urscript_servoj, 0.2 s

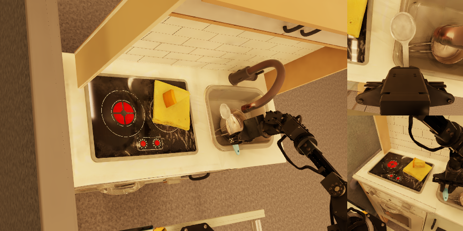R joints -30 14 26 1 48 -44, 262 -153 59, 1 -1 -100, 22 -98 2, 18. Camera 137 504 700, 22 -58 -78, -13 -81 57
servoj([-0.5235, 0.2456, 0.4469, 0.0223, 0.8315, -0.7691])
rq_move(175)

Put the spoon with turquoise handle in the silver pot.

servoj([-0.6133, 0.3593, 0.3080, 0.0296, 0.8795, -0.9667])
rq_move(255)
